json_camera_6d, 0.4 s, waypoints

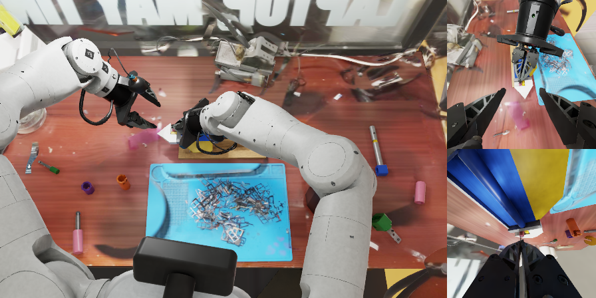R -135 -62 1141, -65 5 76, -38 84 -38, 0. L -178 -91 1083, 57 39 72, -8 91 -42, 70. Camera 1121, 0 -42 -91
{"right": {"position": [-0.135, -0.062, 1.141], "rotation": [0.662, 0.534, 0.526, -0.379, 0.844, -0.380], "gripper": 0.000}, "left": {"position": [-0.178, -0.091, 1.083], "rotation": [0.816, -0.178, -0.550, -0.084, 0.905, -0.417], "gripper": 0.070}}

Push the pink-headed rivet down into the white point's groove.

{"right": {"position": [-0.136, -0.059, 1.148], "rotation": [0.664, 0.531, 0.526, -0.378, 0.846, -0.376], "gripper": 0.000}, "left": {"position": [-0.178, -0.091, 1.083], "rotation": [0.816, -0.178, -0.550, -0.083, 0.905, -0.417], "gripper": 0.070}}
